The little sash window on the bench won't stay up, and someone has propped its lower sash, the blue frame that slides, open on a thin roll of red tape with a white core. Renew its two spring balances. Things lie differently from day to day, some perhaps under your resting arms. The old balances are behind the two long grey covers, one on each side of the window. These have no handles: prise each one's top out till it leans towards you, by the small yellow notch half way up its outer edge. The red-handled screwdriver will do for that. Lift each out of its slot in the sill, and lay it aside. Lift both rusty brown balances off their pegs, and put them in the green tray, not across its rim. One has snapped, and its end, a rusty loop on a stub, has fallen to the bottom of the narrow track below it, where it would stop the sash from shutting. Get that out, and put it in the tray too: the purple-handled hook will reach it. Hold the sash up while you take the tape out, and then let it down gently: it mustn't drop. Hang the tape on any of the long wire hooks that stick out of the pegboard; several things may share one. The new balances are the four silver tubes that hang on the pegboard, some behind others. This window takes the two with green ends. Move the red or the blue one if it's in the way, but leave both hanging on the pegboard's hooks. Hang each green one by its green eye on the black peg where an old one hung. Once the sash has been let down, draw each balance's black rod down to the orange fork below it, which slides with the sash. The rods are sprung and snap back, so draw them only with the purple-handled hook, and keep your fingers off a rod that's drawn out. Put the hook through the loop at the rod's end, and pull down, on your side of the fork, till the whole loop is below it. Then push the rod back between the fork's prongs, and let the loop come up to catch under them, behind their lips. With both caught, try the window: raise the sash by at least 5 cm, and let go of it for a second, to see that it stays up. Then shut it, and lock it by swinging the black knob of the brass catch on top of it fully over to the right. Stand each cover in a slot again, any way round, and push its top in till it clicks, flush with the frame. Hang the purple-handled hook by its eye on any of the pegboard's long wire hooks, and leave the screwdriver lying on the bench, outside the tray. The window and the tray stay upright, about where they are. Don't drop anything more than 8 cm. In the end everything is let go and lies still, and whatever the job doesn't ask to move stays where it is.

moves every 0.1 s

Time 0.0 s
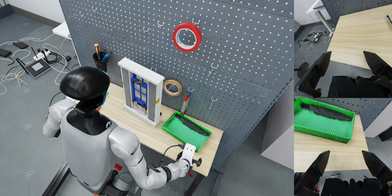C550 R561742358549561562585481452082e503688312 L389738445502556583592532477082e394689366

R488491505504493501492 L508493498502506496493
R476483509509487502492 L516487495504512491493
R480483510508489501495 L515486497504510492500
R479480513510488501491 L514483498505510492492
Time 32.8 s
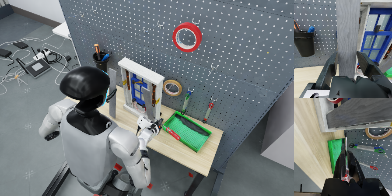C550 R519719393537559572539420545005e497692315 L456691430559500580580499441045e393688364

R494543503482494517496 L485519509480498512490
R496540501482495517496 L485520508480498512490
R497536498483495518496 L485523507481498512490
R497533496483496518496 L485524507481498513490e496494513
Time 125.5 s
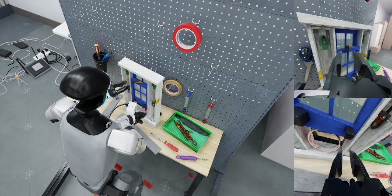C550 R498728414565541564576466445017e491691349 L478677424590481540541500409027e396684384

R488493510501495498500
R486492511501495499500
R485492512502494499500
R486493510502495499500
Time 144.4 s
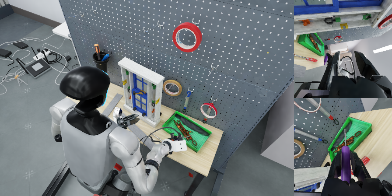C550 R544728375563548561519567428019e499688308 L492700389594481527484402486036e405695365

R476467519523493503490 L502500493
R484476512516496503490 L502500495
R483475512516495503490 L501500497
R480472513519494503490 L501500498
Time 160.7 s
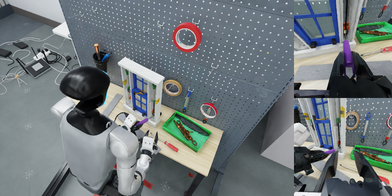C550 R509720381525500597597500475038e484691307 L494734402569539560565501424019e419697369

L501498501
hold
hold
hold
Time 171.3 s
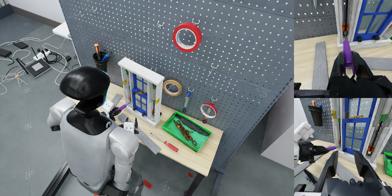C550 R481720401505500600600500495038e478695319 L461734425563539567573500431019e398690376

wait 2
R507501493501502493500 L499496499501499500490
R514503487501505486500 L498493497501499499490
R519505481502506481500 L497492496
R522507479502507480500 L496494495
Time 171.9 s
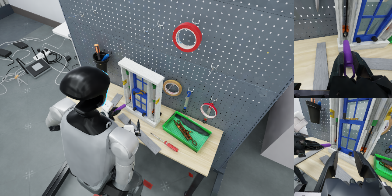C550 R485721397510497599598484489038e480695318 L461732424563538567573500432019e397689375

R523509478502507479500 L493494493
R526508479503507479500 L491495490
R526506479504505480500 L485494481499500500490
R524503480504504481500 L481491474499500499490
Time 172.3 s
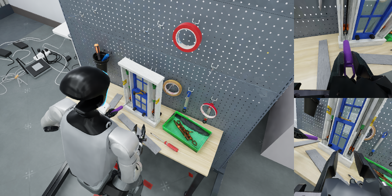C550 R494722391516488598591462481038e485695320 L455731419562540567574499432019e393687373

R517503484502503487500 L486491479
R512497488504503487500 L499492481494501495490
R511491489507503485500 L506496480487500493490
R505487487509501482500 L509498476481499491490
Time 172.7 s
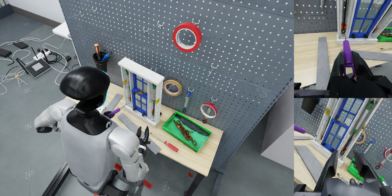C550 R498720387516478596582449474038e490695321 L454728413564541565574489434019e388683370

R498487486510501482500 L512499474478500492490
R492488482511501482500 L517497473478500492490
R488488479512501482500 L520496470477501492490
R492493484507501488500 L527496470478501493490
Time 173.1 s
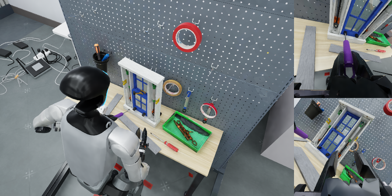C550 R494715382511462592571439466038e491695321 L460726405568549554572466440019e388683369

R498498491503501494500 L532496470478502494490
R502500496 L526498477484502496490
R503502498 L527497479485502498490
R504502498 L531495481486502498490
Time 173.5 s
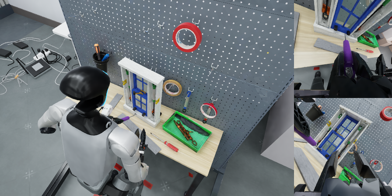C550 R494715381510459591570438464038e491695320 L468725400571554546570454446019e391686370

R504502498 L537493480485503498490
R503502499 L534491479484503500490
R502501499 L533487478484503501490e531516503
L531484478485503501490e533515502
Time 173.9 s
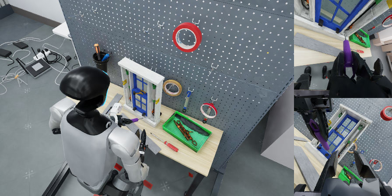C550 R494715380511460591569437464038e491695321 L480720395572559536569444454019e401692373

L522488484489502501490
L516487487492502501490
L512486488492502501490
L513484487493503500490
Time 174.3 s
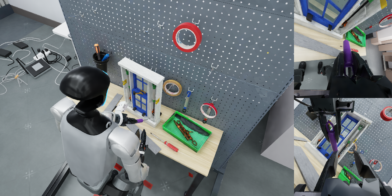C550 R494715380510460591569437464038e491695320 L487715392572564528569440461019e409695374

L510487489494503500490
L509489490495502500490
L508491491496502500490
L508491491497502499490
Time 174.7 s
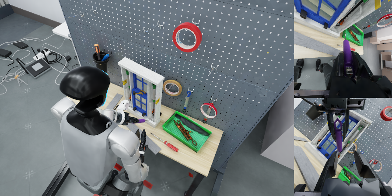C550 R494715380510460591569437464038e491695320 L490712390571566524570438464019e413696375

L507492492497502499490
L507491492497502499490
L507491492497503499490
L506493493498503499490
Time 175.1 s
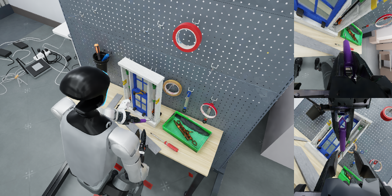C550 R494715380510460591569437464038e491695320 L491710389571566522569437465019e415696376

Re495501500 L504496494
Re495501500 L503497495
L503497495
R498500501 L503497495
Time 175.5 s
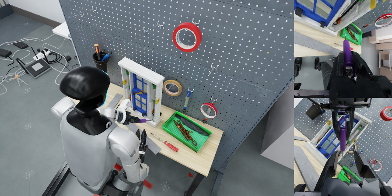C550 R494715380511460591568436464038e490695320 L491710389571567522569437465019e416696376

L503497495
L503498496
L502499497
L501499498
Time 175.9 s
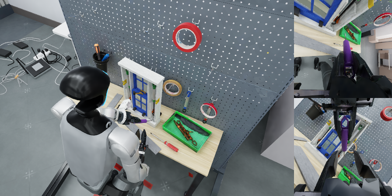C550 R494715380510460591569437464038e490695320 L492709388572566520568436464019e416696376

hold
hold
hold
R501497509500500499494
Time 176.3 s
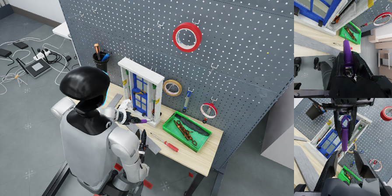C550 R494715380511460591569437464038e490695320 L492709387572566520568436464019e416696376

R501493517500500499494
R502490521
R505490519
R505492515
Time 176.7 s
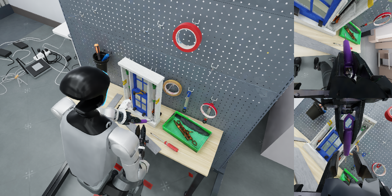C550 R494713386508461592568435466033e490695321 L492709387572566520568436464019e416696376

R504494512
R504494510
R504494509502501500500
R504493509
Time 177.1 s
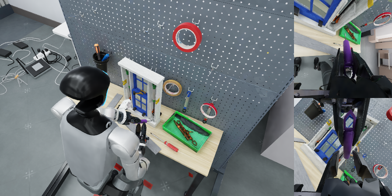C550 R495712390508461592568435466033e489695322 L492709387572566520568436464019e416696376

R503494509
R503495508
R503495506
R503496503
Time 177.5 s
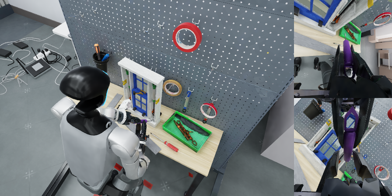C550 R495711392508461592568435466033e489695323 L492709387572566520568436464019e416696376

R503496502501501500467
R503497501501501500467
R501498501501500500481
R501498501501500500482
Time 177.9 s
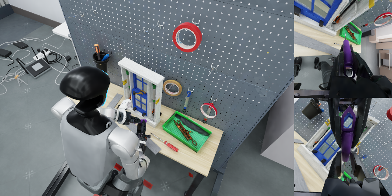C550 R495711392509460591568435465019e489695323 L492709388572566521569437465019e416696376

R501499501501500500482
hold
hold
hold
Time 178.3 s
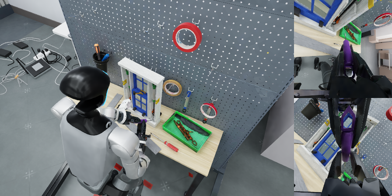C550 R495711392509460591568436465019e490695324 L492709388572566521569436464019e416696376

hold
L500500499500500500516
L500500499500500500516
L500501500500500500513
L498503503
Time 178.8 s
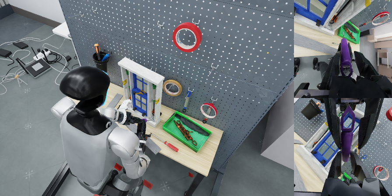C550 R496710392509459591568436465019e490695324 L493708387574565519567435463033e417696376

L498503503
L498503503
L498503503
L494493514502499500500
L491484525504500499500
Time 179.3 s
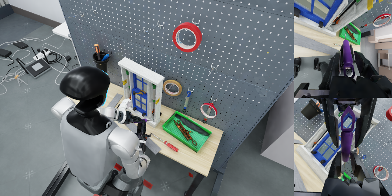C550 R496710392509459591568436464019e490695324 L491708390572566522568437464033e416696377

L492480524503501498500
R512507498495502506490 L500491526508502495500
R525514497491504511490 L507504531513503493500
R527513497492505511490 L507509529513503494500
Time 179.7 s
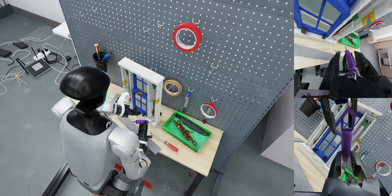C550 R499713392514466593572439467019e490695323 L491706398577559525564437456033e413693382

R532511500493507511490 L502507530516502494500
R535508504493508513490 L498504532519502492500
R541503509493510516490 L492502533523501492500
R542497513494510518490 L490498530524501491500
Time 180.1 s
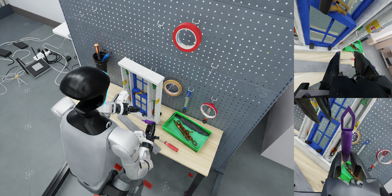C550 R508717393523478595577445468019e490695323 L490709407581549532558441444033e408692383

R543491515495510518490 L488494525524502490496
R542488516496509519490 L488493523524502490500
R542486515496509520490 L487492521524502491500
R542486514496509520490 L486491521525502491500
